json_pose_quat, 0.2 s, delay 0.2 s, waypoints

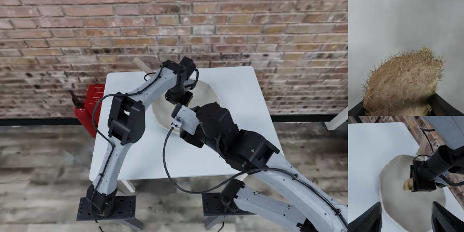R 202 -70 279, 73 44 -52, 68 -53 51, 54. L 406 -62 75, 12 -11 -99, -55 -83 3, 49. Camera -138 -33 829, 54 0 -84, -3 -100 -2
{"right": {"position": [0.202, -0.070, 0.279], "rotation": [0.021, 0.725, 0.486, 0.488], "gripper": 0.054}, "left": {"position": [0.406, -0.062, 0.075], "rotation": [0.036, 0.955, -0.286, 0.073], "gripper": 0.049}}

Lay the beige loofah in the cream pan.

{"right": {"rotation": [0.024, 0.728, 0.485, 0.484], "gripper": 0.055}, "left": {"position": [0.406, -0.064, 0.043], "rotation": [0.023, 0.957, -0.280, 0.074], "gripper": 0.025}}
